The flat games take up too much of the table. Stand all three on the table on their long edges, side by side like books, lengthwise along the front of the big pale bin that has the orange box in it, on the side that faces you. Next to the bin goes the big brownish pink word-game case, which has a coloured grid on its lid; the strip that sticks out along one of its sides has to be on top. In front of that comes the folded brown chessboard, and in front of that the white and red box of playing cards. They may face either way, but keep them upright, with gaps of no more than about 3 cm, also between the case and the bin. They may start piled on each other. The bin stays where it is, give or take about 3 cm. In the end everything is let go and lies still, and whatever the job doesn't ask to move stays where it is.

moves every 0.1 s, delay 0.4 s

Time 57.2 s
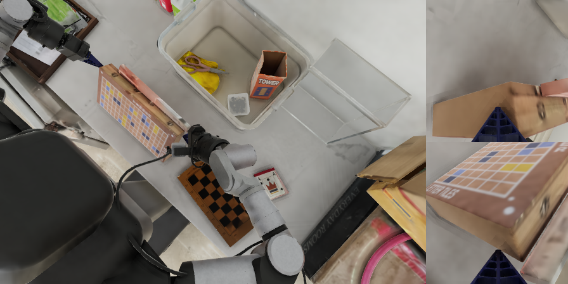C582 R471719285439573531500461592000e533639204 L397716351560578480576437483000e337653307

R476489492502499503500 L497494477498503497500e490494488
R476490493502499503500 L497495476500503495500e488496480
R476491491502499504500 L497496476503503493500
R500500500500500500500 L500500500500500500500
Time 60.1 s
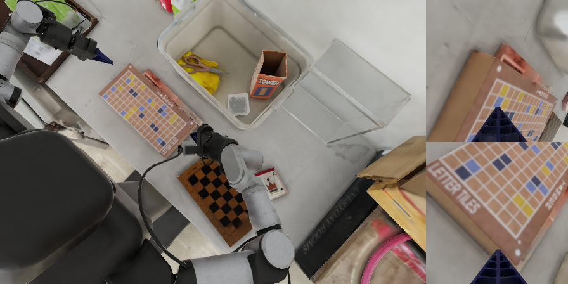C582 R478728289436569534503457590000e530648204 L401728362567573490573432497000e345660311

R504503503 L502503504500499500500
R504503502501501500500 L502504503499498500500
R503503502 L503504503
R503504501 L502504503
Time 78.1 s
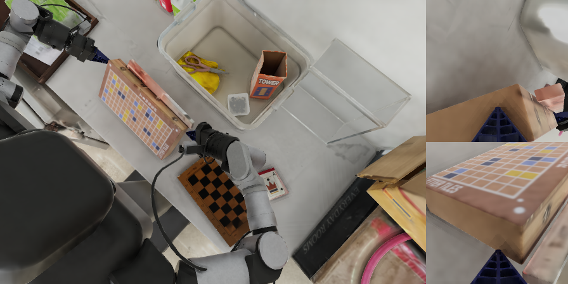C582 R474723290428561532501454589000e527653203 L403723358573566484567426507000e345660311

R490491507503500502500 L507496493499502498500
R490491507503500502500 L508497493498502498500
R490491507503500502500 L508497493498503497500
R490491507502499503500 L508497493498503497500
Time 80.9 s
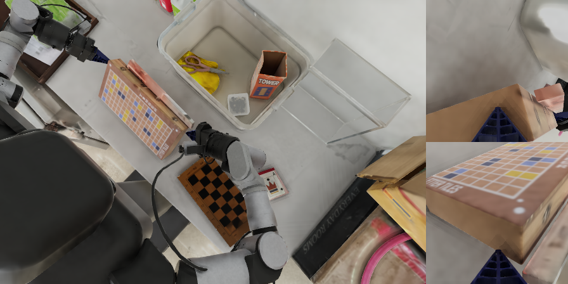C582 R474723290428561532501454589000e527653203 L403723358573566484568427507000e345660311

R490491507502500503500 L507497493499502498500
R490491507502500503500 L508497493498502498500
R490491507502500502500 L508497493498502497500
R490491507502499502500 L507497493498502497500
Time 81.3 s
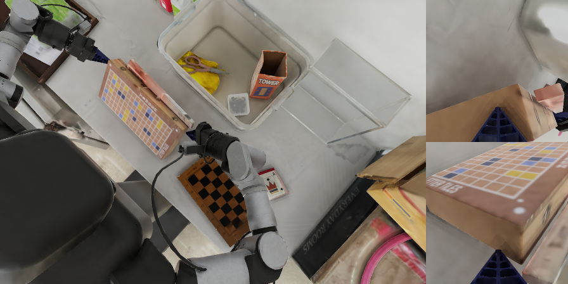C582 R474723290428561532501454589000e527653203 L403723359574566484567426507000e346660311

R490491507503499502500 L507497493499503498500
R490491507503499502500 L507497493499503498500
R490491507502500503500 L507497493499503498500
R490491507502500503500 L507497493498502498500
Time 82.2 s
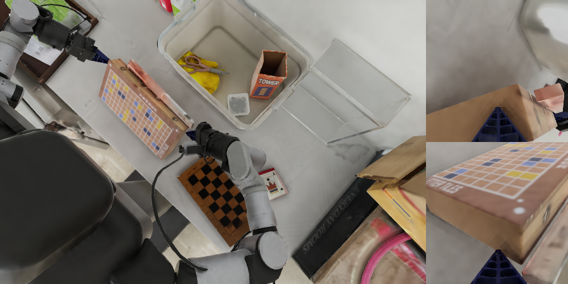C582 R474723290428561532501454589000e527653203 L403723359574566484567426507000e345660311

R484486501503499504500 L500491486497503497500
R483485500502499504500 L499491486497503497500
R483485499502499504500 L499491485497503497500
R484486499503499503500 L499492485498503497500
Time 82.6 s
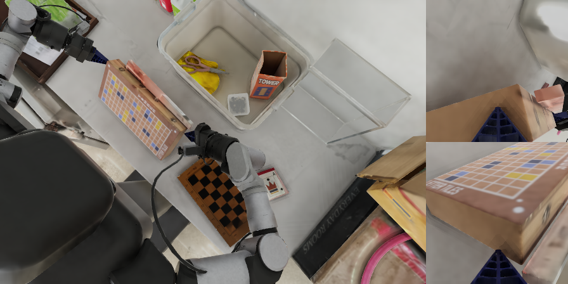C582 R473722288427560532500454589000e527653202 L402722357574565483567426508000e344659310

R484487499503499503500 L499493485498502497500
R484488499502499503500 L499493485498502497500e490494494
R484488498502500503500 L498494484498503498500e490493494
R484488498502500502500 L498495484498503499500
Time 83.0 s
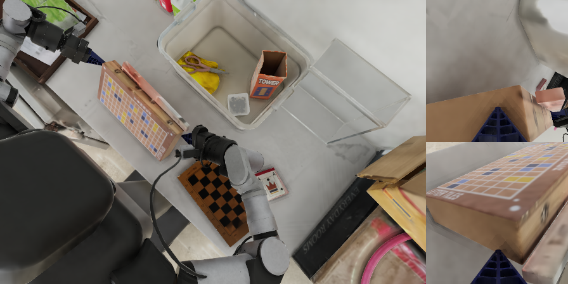C582 R470720286425559531500453588000e528652200 L399720355575564482566425509000e342658309

R483489497 L498495485499503498500
R483489497502500502500 L498495485499502498500
R483489497502500503500 L498495484498502498500
R483489496502499503500 L498495484498502498500
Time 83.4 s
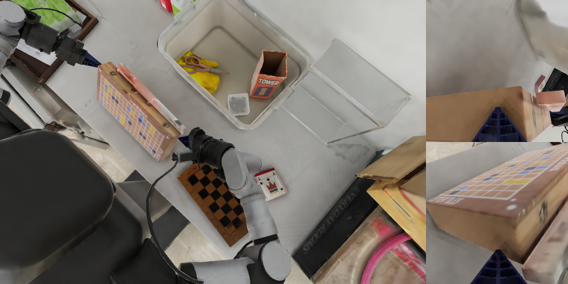C582 R468718283425558531500453588000e528652198 L397718352575563482565425509000e339656306

R483490496502499502500 L498496484498503498500
R483490496 L498496483498503498500
R483490496 L497496483498502499500
R482491495501500503500 L497497482498502499500e492494493
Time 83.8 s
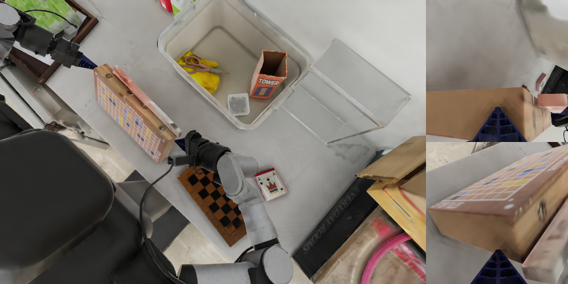C582 R465716281425558531500453588000e529650195 L394716350576563482565424508000e336655303

R483492496502500503500 L497498483498503498500e493494494
R482492495502500502500 L496498482499503497500
R482492494 L496499482500503496500
R481492494501499503500 L496499481501503495500
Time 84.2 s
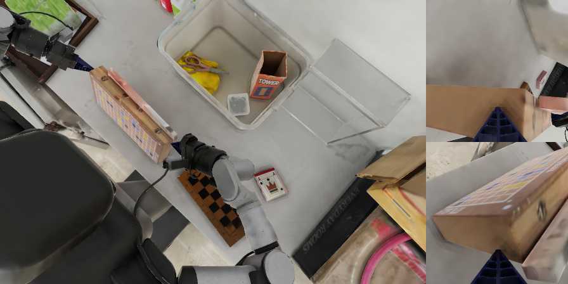C582 R461715278425558531500453588000e530649193 L391715347576563483565424508000e333654300

R481493494501499503500 L496500481502503495500
R481493494502500503500 L496501481503502494500
R500500500500500500500 L500500500500500500500
R500500500 L500500500500500500500
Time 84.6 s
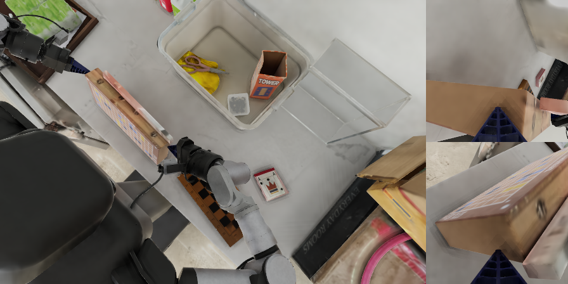C582 R458714275425558532500452588000e530648191 L388714344578561484562422506000e331653297

R499499506 L504499505
R500499505 L502501501
R501499504 L502500501
R499498502
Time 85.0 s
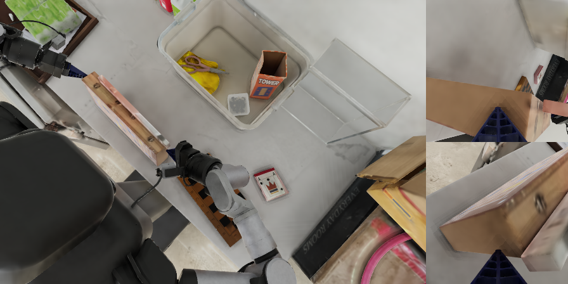C582 R458714272425559531500453588000e530648189 L387714341580558485559420503000e330654293

R499498502
R496496504 L503500498
R494494507 L504499496
R492494504502500499500 L502499494501501499500
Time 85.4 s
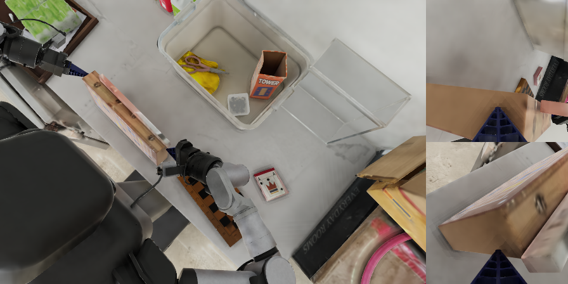C582 R458714273425558531500453588000e530649190 L387714342580558486559419502000e330654293

R490494501504500499500 L500499492501501497500
R488494497505500498500 L499498490502501495500
R486493496506500498500 L497498488503501494500
R484493494507499497500 L495499486504502494500
R484494493507499497500 L494499485504502493500
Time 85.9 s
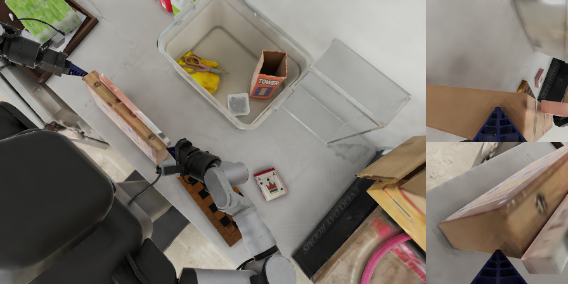C582 R458714274427561531499453588000e530648191 L387714342580558488559419501000e330654292

R484494493506499497500 L495500485504501494500
R485495494505500498500 L496500487503501495500
R487494495505500499500 L497501488502502496500
R489494497504500501500 L499501490500502497500
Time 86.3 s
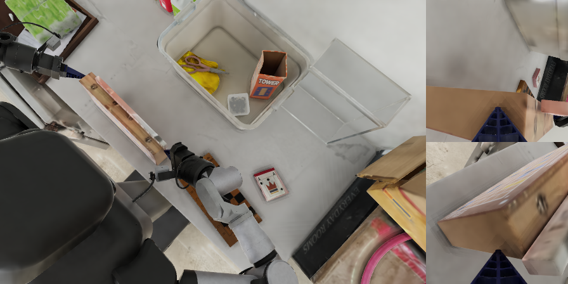C582 R455714272431563536495447584000e530647188 L384714340584553492553415495000e329656288

R489495498503499501500 L500501490500502497500
R490495498503499500500 L500501490501502497500e498498497
R489495498504500500500 L499501490501501497500e497497496
R489495497504500500500 L499501489501502497500
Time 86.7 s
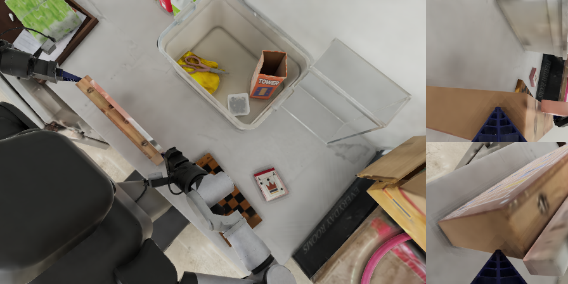C582 R453714269435565539492442581000e530647185 L382714338587549495548413490000e329657284

R490494498503500500500 L500501490501502497500
R492494500 L502501492
R493494501 L502501493
R493494502 L502501493
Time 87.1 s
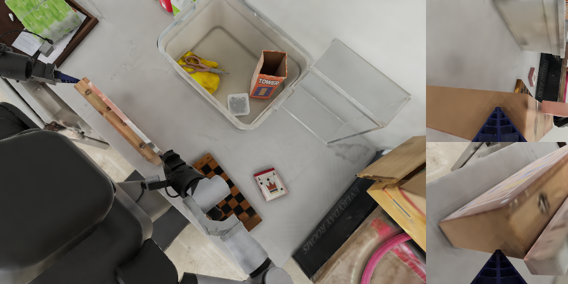C582 R451714268437566541490440579000e529648183 L381714336589546497546412487000e328657283

R493494502 L503501493
R494494502 L503501494
R494494503 L503500494
R494494503 L503500494
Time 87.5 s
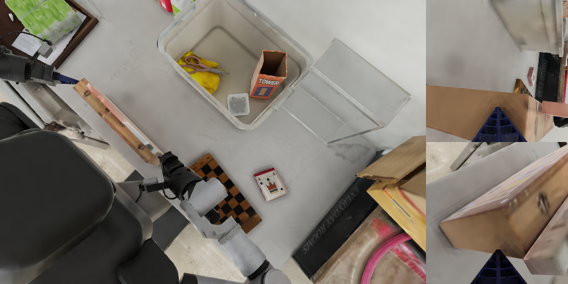C582 R451714267438566542489440579000e528649181 L380714336589545498544411486000e329657283

R494494502 L503501494
R494494502 L503501494
R494494503 L503500494
R494494503 L503500494
R494494502 L503501494
R494494502 L503501494
R497494502 L502500497
R499494501 L501500499
R504495499 L499501503
R508497496 L495501507
R516499486501503501500 L495485507501502500514
R523500477500506501500 L498470505503503500506
R524502471498508502500 L499464503504504500500
R522505472499510502500 L503468496505507500500e488477498
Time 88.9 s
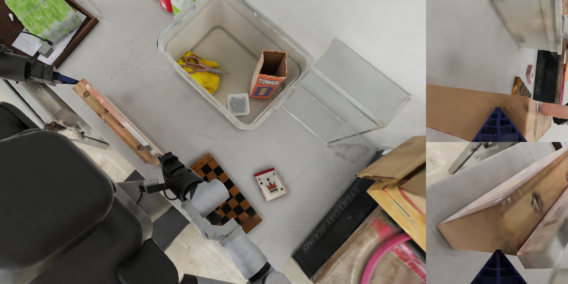C582 R451713266436564543490438578000e529646179 L380714336590544495543411486000e329657284

R522510471499511502500 L508471490507509500506e488477496
R521512469498510503500 L510475485508510501506
R515510479498507502500 L506484491506507501505
R516511479498508501500 L506483493506507500506
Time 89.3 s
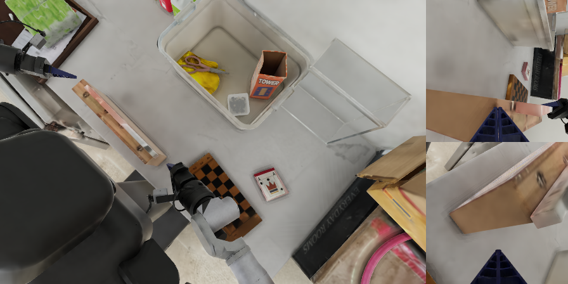C582 R460712259439562549498437578000e528637169 L379703338590543493541411481003e327652285

R519510475499509502500 L508478490507508500506
R525514470498511502500 L510473487508510500500
R519509479499508502500e478498472 L506482492505507501500e494484499
R521510476498509502500e477497472 L506483492505507501507e495482500
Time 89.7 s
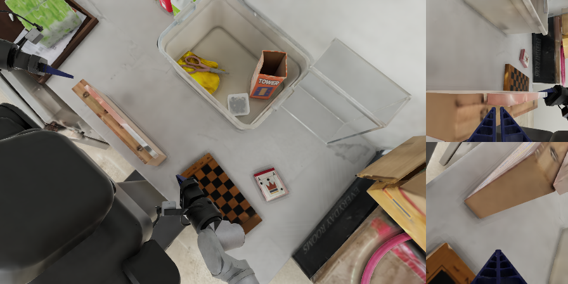C582 R467715250444561556510437577000e526629160 L382694333588545486539414468008e323646284

R523510474499510502500 L507479489507508500506
R524512471499511502500 L509474488508510500500
R516509480499508501500 L506484492505506500500
R515509480499507501500 L506484493506506500507
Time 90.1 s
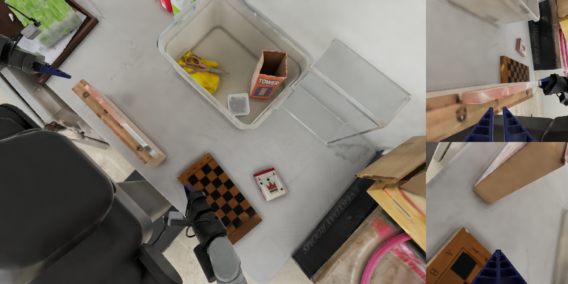C582 R474718241449559562520438576000e518627150 L386685329587546480534417456013e321641283

R519509476499508502500 L507479490507508500507e497484500
R524512470498510502500 L509474488508510500500e496480502
R516508480499507501500 L505485493505507501500
R516508480499507501500 L505485494506507501506
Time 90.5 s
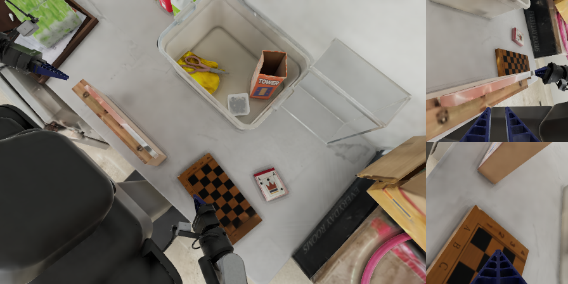C582 R482722232456558568531439573000e508627141 L389677325584548475529421446019e320636282

R519508476500508502500 L506480491507508500506
R523512471499510502500 L508476489508510500500
R516508481499507501500 L505486493505506500500e499486502
R515508480499506501500 L505488493506507500506e499485502
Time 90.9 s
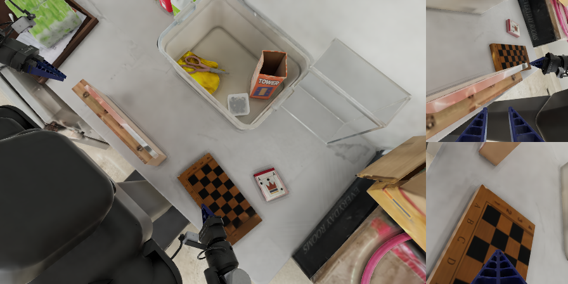C582 R490725224462558572541440569000e501627136 L391669321581550470522426436025e319631282

R519508476500508502500 L505487492507508501506
R523511470499510502500 L507484490508510500500
R515508480499506501500 L505490494505507500500
R515508480499506501500 L505494494506507500507
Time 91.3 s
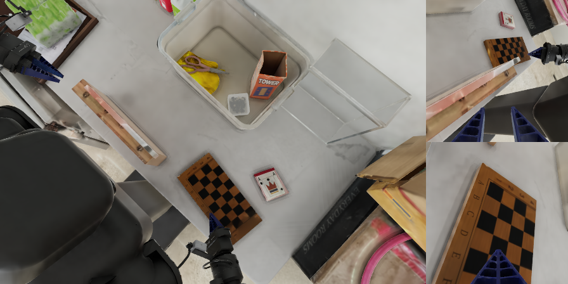C582 R497728215469557576549441564000e495629133 L394662318578553466514433427030e319628283

R519508476500508502500 L506495492507509500507e500490504
R524510471499509502500 L507494491508510500500e501488505
R516507482499505501500 L505497495505506500500
R515507482499506501500 L505500495506506500506
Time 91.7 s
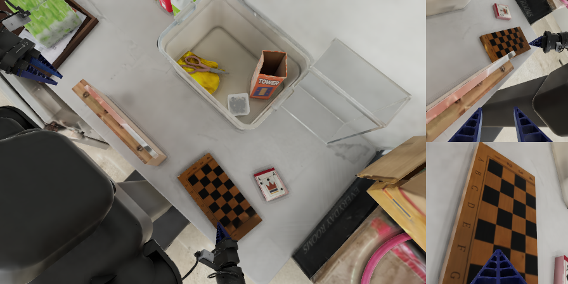C582 R504731206476556579558443558000e491631132 L396657314574556462506439421036e319625285

R519508477500508502500 L507503493507508500506
R522511470500509502500 L508504491508510500500
R514508481500505501500 L505503495506507500500e501493503
R514508481499506501500 L505507495506507500506e501494502
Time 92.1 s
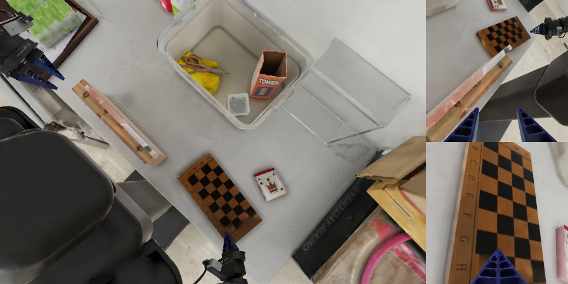C582 R512734198483556581564444552000e489634132 L398656311570559459496446416042e319622287

R519508477499508502500 L506513493507508500506
R521511470499509503500 L507515492508510500500
R514507481500505502500 L505509495505506500500
R505504492 L507516494507509500507
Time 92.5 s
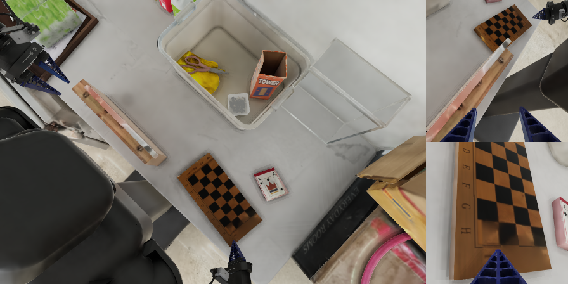C582 R519737189490555583570445545000e488639133 L401657308565563458486455412047e319621288

L509526492511513500507
R498501499 L511530488511516500510
L511530489511516499506e505520513
L511530490512516499509e506524513
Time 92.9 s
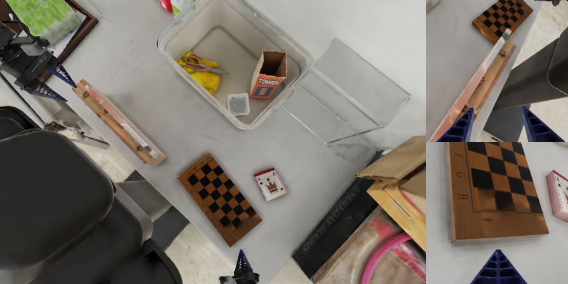C582 R526740180496556583576447539000e489644135 L403663306560567457476463410052e320622290

L513528491512516499507
L508516494507509500500
L506514495506508500507e505513507
L507518497508509499506e506517509
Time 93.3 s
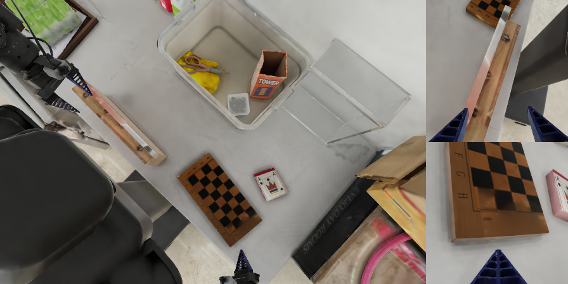C582 R526740180496555583576447538000e489645135 L406675302551575457457478412063e321626294

L508517495507510499500
L505510497503506500500
L504508498503505500506
L504509499504505499506e505515504
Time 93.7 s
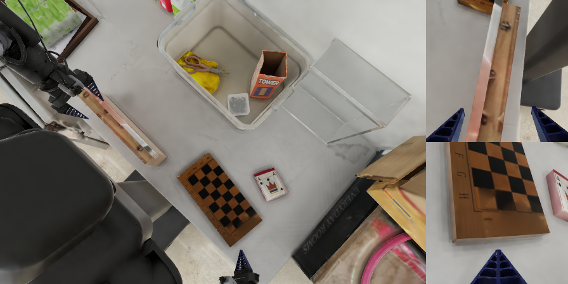C582 R525740180496555583576447539000e489645135 L409683300544580459444489418072e323630298

L504509498504505499500e505518503
L505507499503504499500
L503505499502503500500
L503505499502503500500
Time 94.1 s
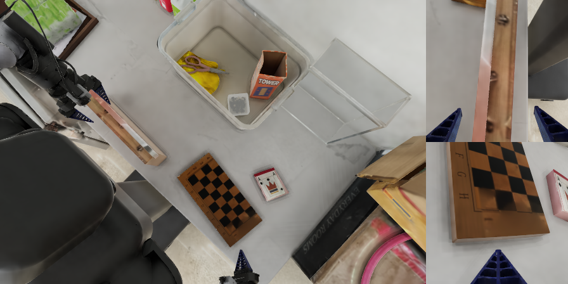C582 R525740180496555583576447539000e489645135 L411688299541582461437494423077e325632300

L503505499502503500500e504512502
L502504499502503500500e504515501
L503504499502502499500
L502503500
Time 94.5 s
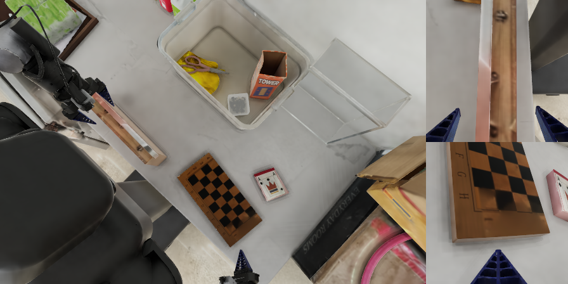C582 R525740180496555583576447539000e489645135 L412691299539584462433498426079e326637301

hold
hold
hold
hold
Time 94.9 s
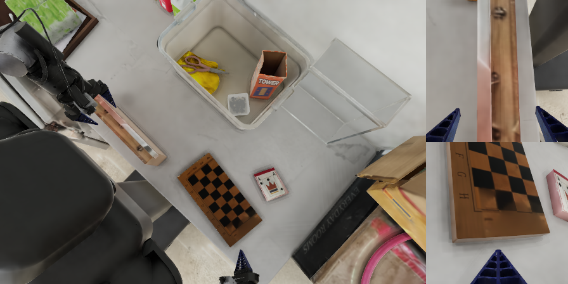C582 R525740180496555583576447539000e489645135 L413693298538585463430499428079e328640302

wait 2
L500515500
L500530499
L499524496
L499525496
L499532498
L499525497
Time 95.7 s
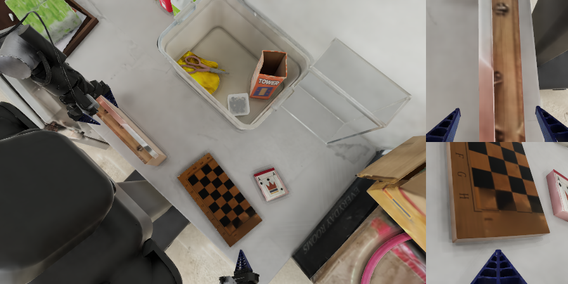C582 R525740180496555583576447539000e489645135 L414697299539585464430501429079e328641301

L499513498
L500509500
L500506500500500501460
L500502500500500501460
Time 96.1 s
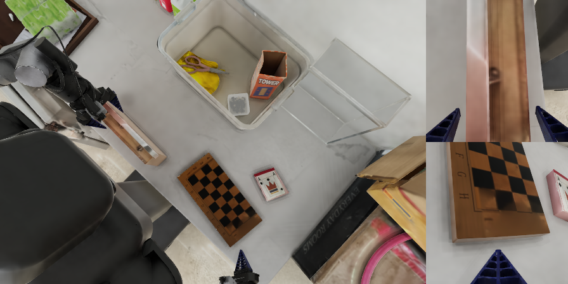C582 R525740180496555583576447539000e489645135 L413708298538585463430501429079e328645299

L499500501500500500460
L500500501500500500460
L500500501500500500460
L500500502500499500460
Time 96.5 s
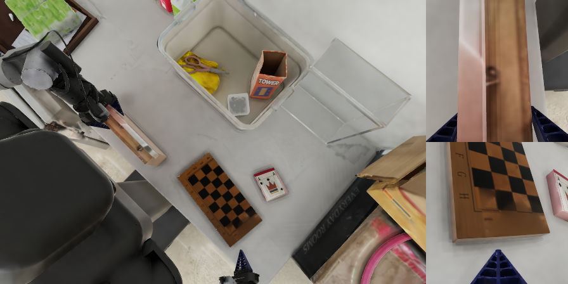C582 R525740180496555583576447539000e489645135 L413712297538585463430500429062e328646298

L504481503
L509461504
L524469505
L533489508502502499490
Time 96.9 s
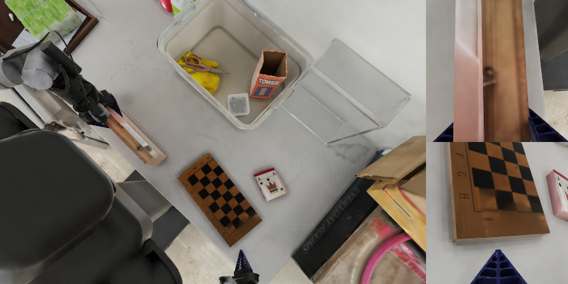C582 R525740180496555583576447539000e489645135 L413712297538585462430500429056e328646299

L535497509
L535497508e529512529
L536498509e531514525
L535498509
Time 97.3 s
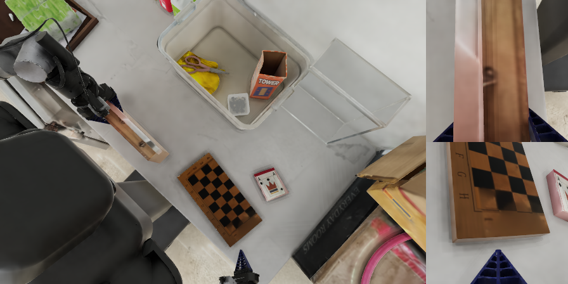C582 R525740180496555583576447539000e489645135 L419703300537585463431499428056e332644307

L535498509500501498490
L536498508
L536497508
L535497508
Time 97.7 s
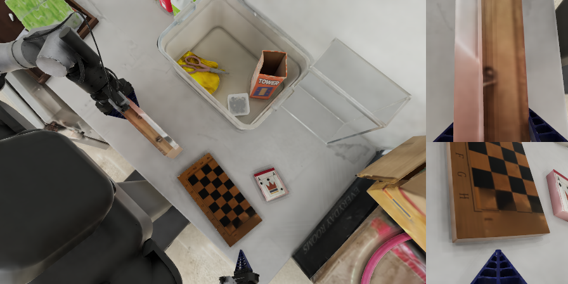C582 R525740180496555583576447539000e489645135 L433702304537585464430500428056e345648319

L536497509
L536497509501500499490
L536497509
L535497508
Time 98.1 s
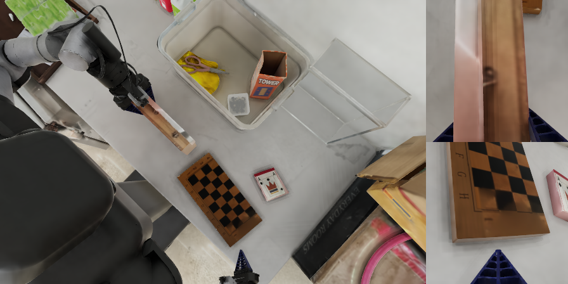C582 R525740180496555583576447539000e489645135 L446703308538585464430501428056e358652326

L533497508
L521497505
L517497503
L518497503
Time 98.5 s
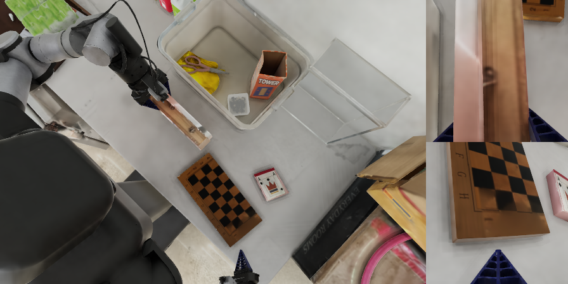C582 R525740180496555583576447539000e489645135 L460703312538585465431501428056e372655330

L519495504
L515496503
L512497501
L510497501
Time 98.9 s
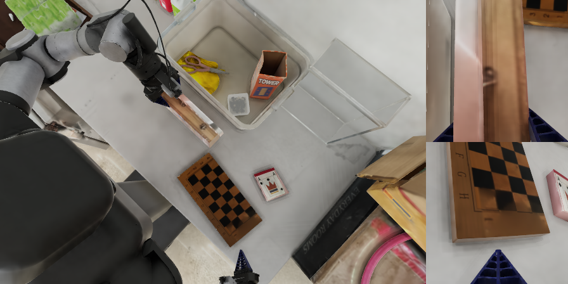C582 R525740180496555583576447539000e489645135 L469703314538585465431501428056e381656331

L509496501
L509496501
L510496500
L509496501
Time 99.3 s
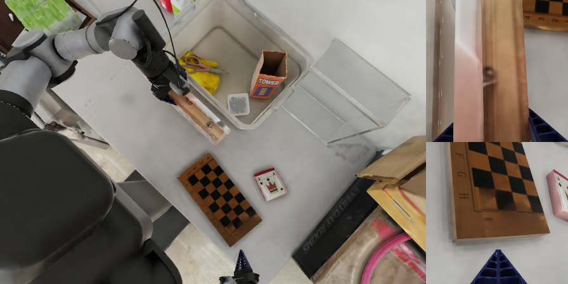C582 R525740180496555583576447539000e489645135 L474703316538585465431501428056e386656331

L506496500
L503496499
L502496498
L502496498
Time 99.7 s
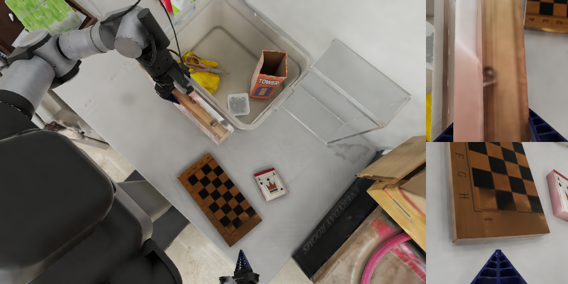C582 R525740180496555583576447539000e489645135 L477703316538585465431501428056e389655331

L502496498
L502496498
L502497498
L502497499
L501498500
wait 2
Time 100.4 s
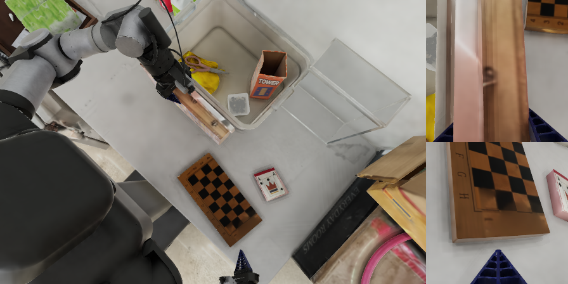C582 R525740180496555583576447539000e489645135 L477703316538585465430501428056e390655331

hold
L501515502
L503530504500500499490
L501529503
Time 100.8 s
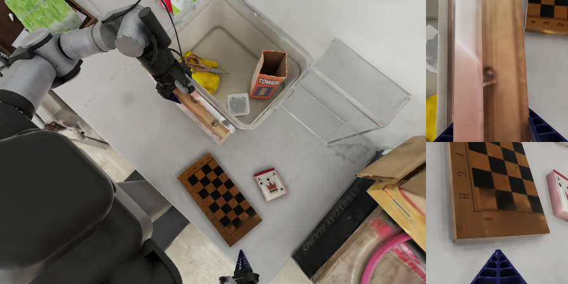C582 R525740180496555583576447539000e489645135 L478702316539585464430502428056e390656331

L498518501
L500510500
L499507500500499501514
L499505501500499501506
L499504502500499500505
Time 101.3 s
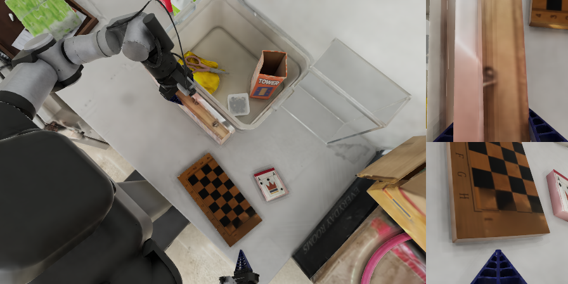C582 R525740180496555583576447539000e489645135 L479710317539585464430503429056e390658329

L498505502
L497506502
L497506502
L497505502
